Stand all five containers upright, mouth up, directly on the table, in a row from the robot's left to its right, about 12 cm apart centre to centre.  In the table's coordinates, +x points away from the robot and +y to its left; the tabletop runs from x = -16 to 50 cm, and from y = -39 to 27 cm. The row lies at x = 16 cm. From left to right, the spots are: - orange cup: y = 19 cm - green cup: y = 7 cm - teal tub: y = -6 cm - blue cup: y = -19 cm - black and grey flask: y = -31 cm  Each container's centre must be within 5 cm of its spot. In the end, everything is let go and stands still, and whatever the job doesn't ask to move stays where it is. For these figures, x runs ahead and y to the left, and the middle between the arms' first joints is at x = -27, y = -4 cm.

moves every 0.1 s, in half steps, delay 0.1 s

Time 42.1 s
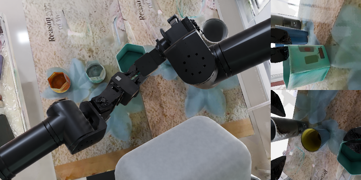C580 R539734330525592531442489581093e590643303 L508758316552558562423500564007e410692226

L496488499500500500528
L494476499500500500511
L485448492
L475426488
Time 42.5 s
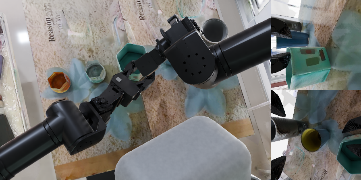C580 R539734330525592531442489581093e590643303 L508754314552559561424501564034e407689223

L440440465504506501500
L407464445502510500500
L375490440499504504500
L376492446500502502500
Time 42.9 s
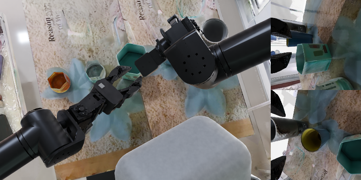C580 R539734330525592531442489581093e590643303 L493745304556558559427501568034e397677213

L371492456500498502500
L366492465499492504500
L366484477499488504500
L367480485497484504500
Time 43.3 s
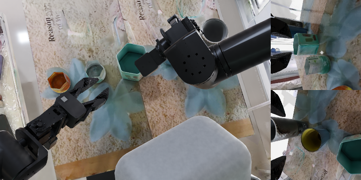C580 R539734330525592531442489581093e590643303 L469743297554559560425501566034e390661199

L379480495499482504500
L397480500499484504500
L431486501499490504500
L453490502501494504500
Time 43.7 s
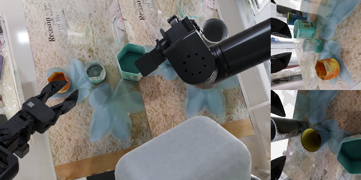C580 R539734330525592531442489581093e590643303 L449740296546560565419500558034e388650191

L480492501
L490496501
L496498501
L496498501
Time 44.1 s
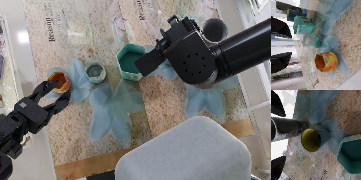C580 R539734330525592531442489581093e590643303 L447739296546560566418500557034e388648190

L496498501
L498498502
L498498502
hold
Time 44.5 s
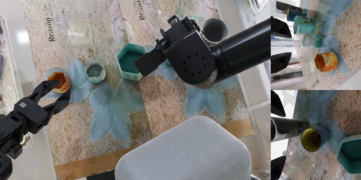C580 R539734330525592531442489581093e590643303 L447739296546560566418500557034e388648190

hold
hold
hold
hold
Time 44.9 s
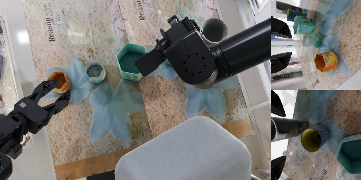C580 R539734330525592531442489581093e590643303 L447739296546560566418500557034e388648190

hold
hold
hold
hold
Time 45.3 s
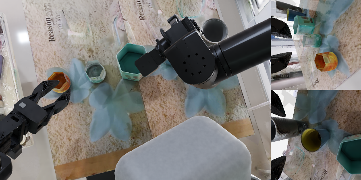C580 R539734330525592531442489581093e590643303 L447739296546560566418500557034e388648190

done
